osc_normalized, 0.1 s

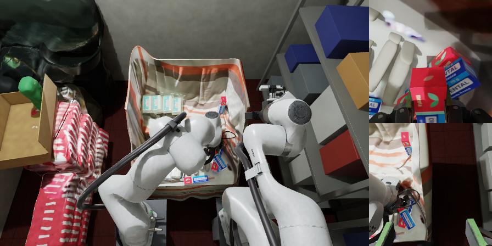R 349 -313 407, 48 -2 -87, -1 -100 2, 91. L 346 -176 -49, -26 -13 -96, 46 -89 0, 38. Camera -135 39 1240, 48 -3 -88, -3 -100 1

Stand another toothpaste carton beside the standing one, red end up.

[0.000, 0.000, 0.000, 0.000, 0.000, 0.000, -1.00, 0.000, 0.000, 0.000, 0.000, 0.000, 0.000, 1.00]
